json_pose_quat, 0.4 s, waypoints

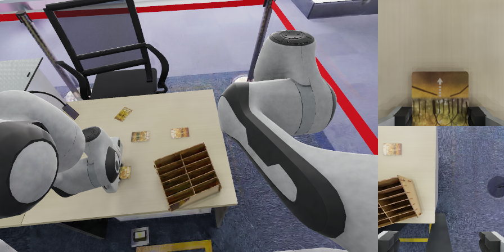R 336 -253 309, 1 -2 -100, 0 -100 2, 78. L 395 227 12, 0 0 -100, 100 -1 0, 53. Camera 34 -61 777, 59 -2 -81, -9 -100 -4
{"right": {"position": [0.336, -0.253, 0.309], "rotation": [0.008, 1.000, 0.002, 0.006], "gripper": 0.078}, "left": {"position": [0.395, 0.227, 0.012], "rotation": [0.001, 0.709, 0.705, 0.001], "gripper": 0.053}}

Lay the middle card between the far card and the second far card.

{"left": {"position": [0.394, 0.224, 0.032], "rotation": [0.003, 0.708, 0.707, -0.001], "gripper": 0.051}}
